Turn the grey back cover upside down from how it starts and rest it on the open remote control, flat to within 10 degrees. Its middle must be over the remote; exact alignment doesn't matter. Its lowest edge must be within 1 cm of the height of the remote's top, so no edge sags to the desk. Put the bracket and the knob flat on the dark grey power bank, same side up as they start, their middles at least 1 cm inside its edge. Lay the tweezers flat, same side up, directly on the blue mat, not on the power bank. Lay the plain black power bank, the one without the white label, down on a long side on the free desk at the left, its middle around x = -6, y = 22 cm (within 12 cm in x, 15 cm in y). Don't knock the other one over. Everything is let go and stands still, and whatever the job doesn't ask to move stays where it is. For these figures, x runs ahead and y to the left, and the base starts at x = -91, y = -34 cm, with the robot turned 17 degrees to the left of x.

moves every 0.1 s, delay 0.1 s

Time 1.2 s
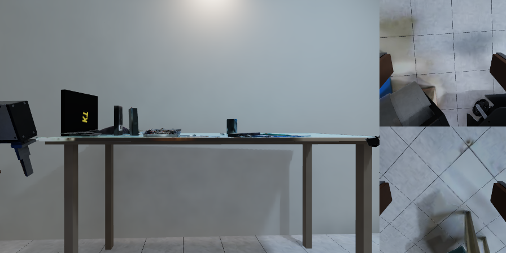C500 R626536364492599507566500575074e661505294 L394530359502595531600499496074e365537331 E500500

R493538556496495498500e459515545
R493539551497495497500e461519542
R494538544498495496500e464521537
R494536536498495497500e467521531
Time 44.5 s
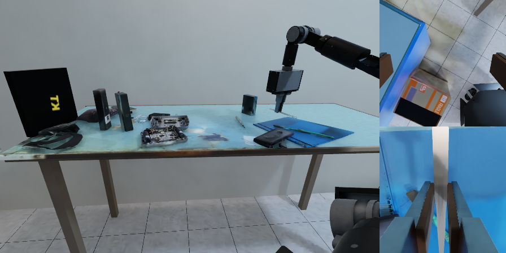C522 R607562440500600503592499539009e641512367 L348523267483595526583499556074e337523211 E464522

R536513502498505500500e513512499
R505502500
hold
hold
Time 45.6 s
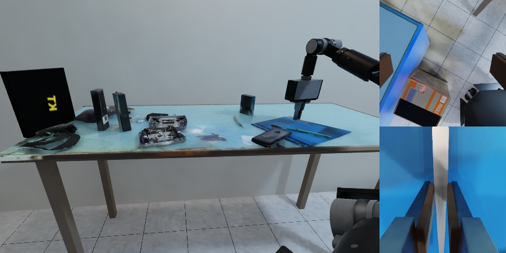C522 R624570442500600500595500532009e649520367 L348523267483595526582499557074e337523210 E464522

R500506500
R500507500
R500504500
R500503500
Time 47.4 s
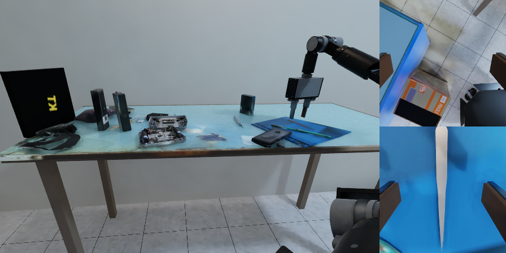C522 R624567442500600500595500532061e648519367 L348523267483595526582499557074e337523210 E464522

hold
hold
R489495505501497501500e494497503
R458484519506488502500e477490510
R416473533511477504500e456483518
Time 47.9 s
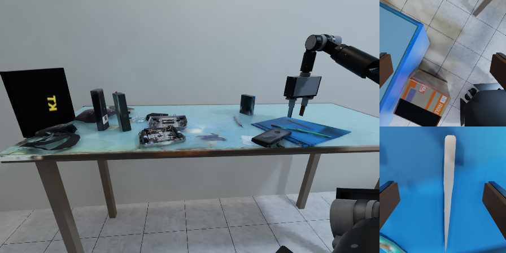C522 R619565445499600503593500537062e643517369 L348523267483595526582499557074e337523210 E464522

R373469537514468506500e435481525
R335475529514461509500e417487529
R399489512507477505500e449495517
R387497500506476506500e443501516
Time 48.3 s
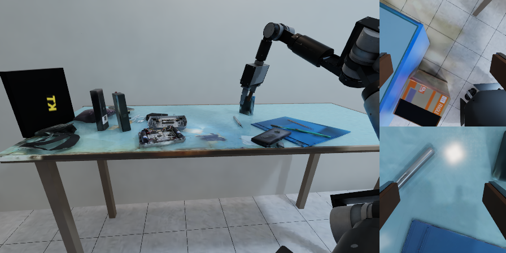C522 R564553458483597517566498575062e616512379 L348523266483595526582499557074e337523210 E464522

R313499488509460514500e409509522
R385505485504475508500e443508512
R392512473502477509500e445514508
R339516452503467517500e419526509
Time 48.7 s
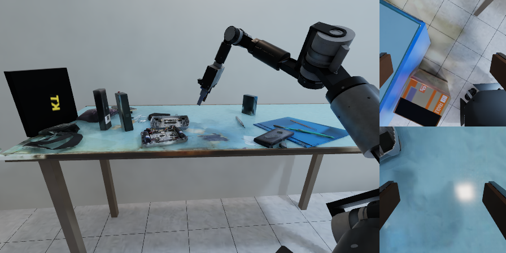C522 R508553452461591515530498595062e590515384 L348523268483595526583499556074e337523210 E464522

R405514464500481509500e450518504
R427513464498485508500e459518501
R408513455499481512500e451523499
R439512466499488508500e467517498
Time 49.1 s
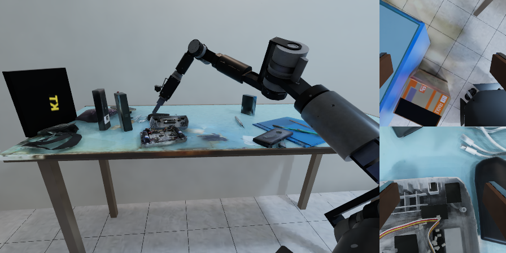C522 R460559434442582499496499600062e567523386 L348523267483595526582499557074e337523210 E464522

R479505487499496503500e489506500
R498501498
hold
hold
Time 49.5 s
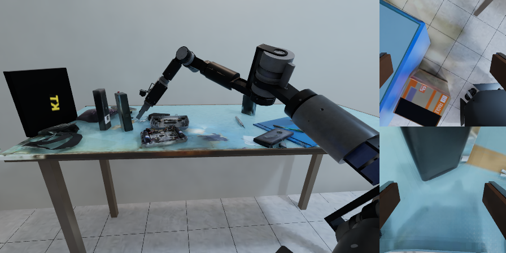C522 R450561428439579493489500599062e560527385 L348523267483595526582499557074e337523210 E464522

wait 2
R500506499
R501512499
R502514500
R502513500
R502513500
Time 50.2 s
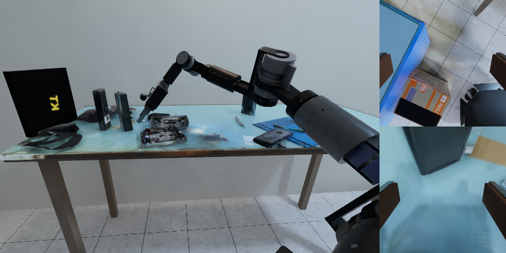C522 R450565428438579493489500599062e563528387 L348523267483595526582499557074e337523210 E464522

R502512500
R502509499500499499500
R504507500
R505506501
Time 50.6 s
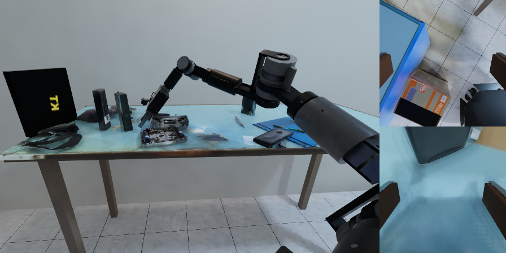C522 R451570427439579493488500599062e565530389 L348523267483595526582499557074e337523210 E464522

R506505501
R504504501
R505502501
R506501501
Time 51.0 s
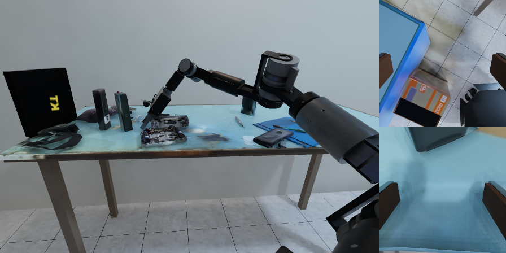C522 R453572428439579493488500599062e568530390 L348523267483595526582499557074e337523210 E464522

R506500501
R505500501
R504500501
R503500501
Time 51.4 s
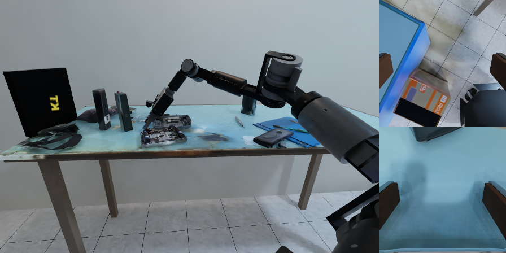C522 R455572428439579493488500599062e570530390 L348523267483595526582499557074e337523210 E464522

R503500501
R503500501
R503500501
R503500501
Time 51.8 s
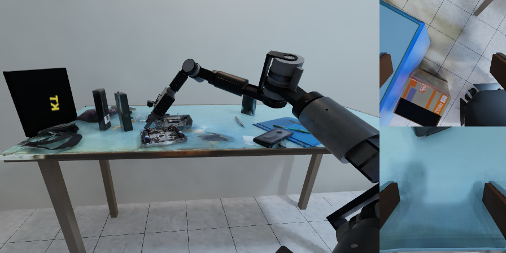C522 R456572428439579493488500599062e571530391 L348523267483595526582499557074e337523210 E464522

R503500501
R503500500
R503500500
R502500501
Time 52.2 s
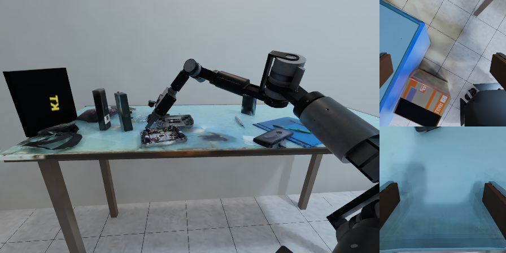C522 R457572429439579493488500599062e573530391 L348523267483595526582499557074e337523210 E464522

R502500501
R503500501
R503500501
R502500501
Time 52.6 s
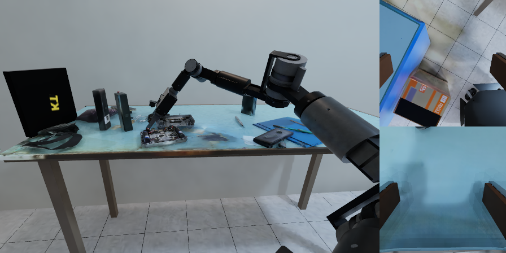C522 R458572429439579493488500599062e573530391 L348523267483595526582499557074e337523210 E464522

R502500501
R502500500
hold
hold
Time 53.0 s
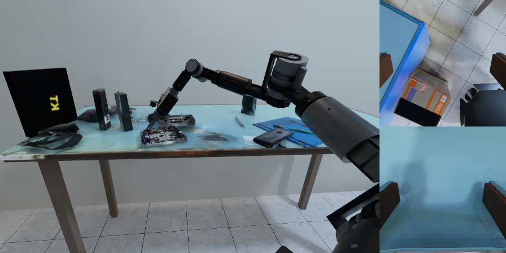C522 R459572429439579493488500599062e574530391 L348523267483595526582499557074e337523210 E464522

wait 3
R506500502
R512500503
R514500504500500501500
R512499504
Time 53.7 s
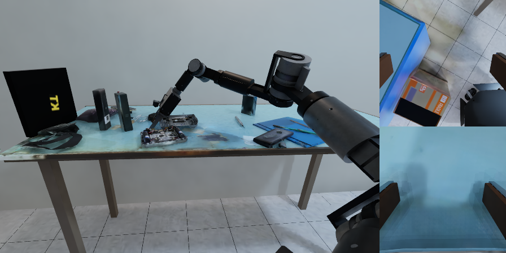C522 R463572430439579493488500599062e577530392 L348523267483595526582499557074e337523210 E464522

R512499503
R513500503
R513500503
R513500503
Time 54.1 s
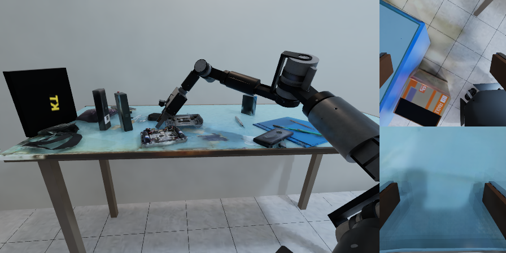C522 R468572431439579493488500599062e583530393 L348523267483595526582499557074e337523210 E464522

R512499503
R512499503
R513500503500501500500
R513500504
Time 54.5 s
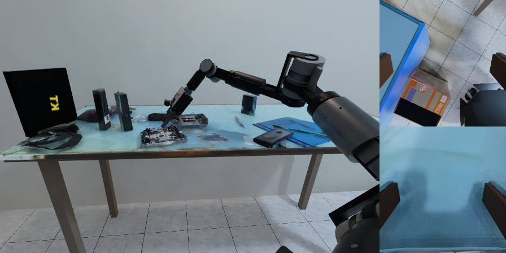C522 R474572433439579493488500599062e588530393 L348523267483595526582499557074e337523210 E464522

R513500504
R513500504500501500500
R508500503
R508500502500502500500
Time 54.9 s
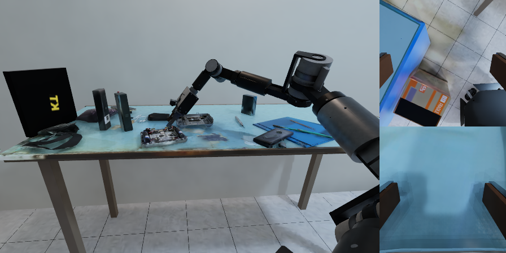C522 R479572434439579494490500599062e593530393 L348523267483595526582499557074e337523210 E464522

R512500503500503500500
R514499504500503500500
R513499504500503500500
R513500504500503500500
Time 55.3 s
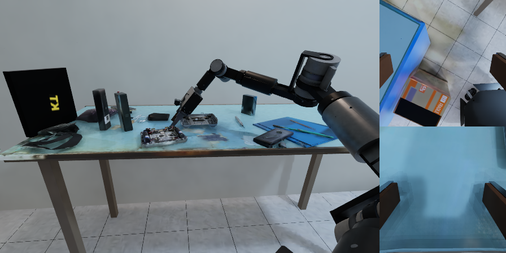C522 R484572436438579496494500600062e598530393 L348523267483595526582499557074e337523210 E464522

R508500502
R508500502500502500500
R512500503
R514500504500503500500
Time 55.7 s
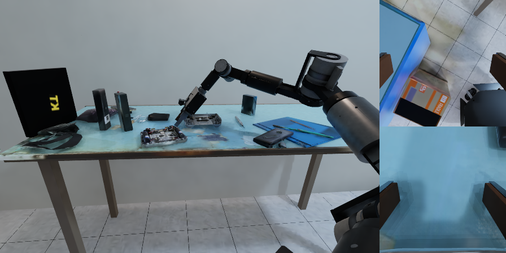C522 R488572437438579498497500600062e602530392 L348523267483595526582499557074e337523210 E464522

R513500504500503500500
R514499503500503500500
R509499502
R508500502500501500500
